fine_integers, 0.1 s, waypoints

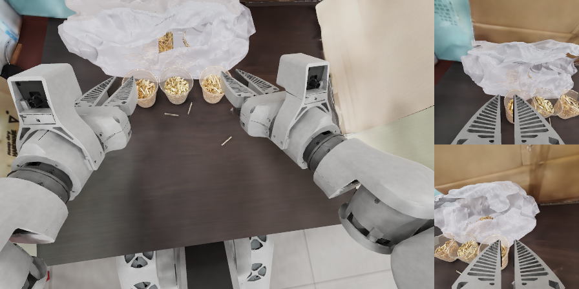R 556 -72 72, 78 28 -56, 21 -96 -18, 25. L 549 135 72, 80 -20 -57, -11 -98 18, 24. Camera 309 40 478, 26 -16 -95, -11 -98 13
55600,-7243,7168,-25611,-1583,-13115,2472,54886,13515,7177,26057,-239,13287,2424

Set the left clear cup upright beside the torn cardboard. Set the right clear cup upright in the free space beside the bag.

56068,-7215,6772,-25647,-1617,-13168,0,55357,13625,6768,26082,-194,13391,0
